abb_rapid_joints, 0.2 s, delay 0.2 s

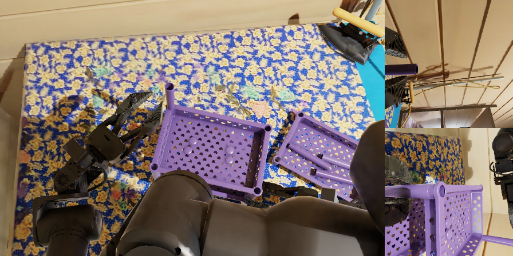R joints 13 -31 41 -101 3 -8 40, 170 88 115, 2 94 -33, 100 -2 0, 18. L joints 46 24 21 -97 41 -40 -51, 291 353 290, 86 -49 12, -49 -87 -6, 30. Camera -23 197 1030, 34 7 -94, 24 -97 1
T_ROB_R: MoveAbsJ [12.9,-30.6,40.9,-101.4,2.8,-8.4,40.2], vmax, fine, tool0;
T_ROB_R: g_MoveTo 17.9;
T_ROB_L: MoveAbsJ [45.6,24.0,21.2,-97.4,41.4,-40.3,-50.5], vmax, fine, tool0;
T_ROB_L: g_MoveTo 30.5;

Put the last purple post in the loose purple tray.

T_ROB_R: g_MoveTo 0.0;
T_ROB_L: MoveAbsJ [39.5,24.8,15.8,-86.7,42.6,-42.4,-54.1], vmax, fine, tool0;
T_ROB_L: g_MoveTo 31.9;
